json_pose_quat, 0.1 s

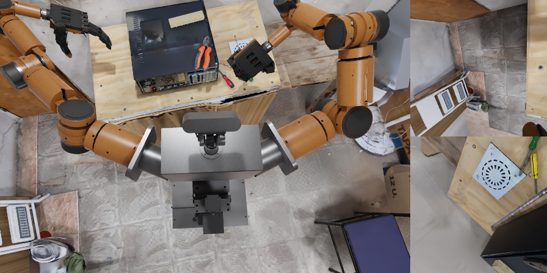R 390 -183 202, 66 3 -75, 11 -99 6, 6, tips -101 -80 143, -96 -110 137, -49 -94 128, -38 -91 42, -19 -109 35. L 473 591 260, -51 28 -81, 61 -54 -57, 151, tips -94 47 167, -181 206 117, -157 230 115, -36 90 44, -18 109 35. Camera -262 22 1280, 27 0 -96, -4 -100 -1
{"right": {"position": [0.390, -0.183, 0.202], "rotation": [0.008, 0.934, 0.059, 0.351], "gripper": 0.006, "thumb": [-0.101, -0.080, 0.143], "index": [-0.096, -0.110, 0.137], "middle": [-0.049, -0.094, 0.128], "ring": [-0.038, -0.091, 0.042], "little": [-0.019, -0.109, 0.035]}, "left": {"position": [0.473, 0.591, 0.260], "rotation": [0.249, -0.860, -0.408, 0.179], "gripper": 0.151, "thumb": [-0.094, 0.047, 0.167], "index": [-0.181, 0.206, 0.117], "middle": [-0.157, 0.230, 0.115], "ring": [-0.036, 0.090, 0.044], "little": [-0.018, 0.109, 0.035]}}

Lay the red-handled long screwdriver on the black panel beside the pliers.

{"right": {"position": [0.399, -0.149, 0.223], "rotation": [0.032, 0.935, -0.006, 0.354], "gripper": 0.005, "thumb": [-0.101, -0.080, 0.144], "middle": [-0.049, -0.094, 0.127], "ring": [-0.038, -0.091, 0.041], "little": [-0.019, -0.109, 0.036]}, "left": {"rotation": [0.249, -0.860, -0.408, 0.178], "thumb": [-0.093, 0.046, 0.167], "index": [-0.181, 0.206, 0.118], "middle": [-0.157, 0.230, 0.116], "little": [-0.019, 0.110, 0.035]}}
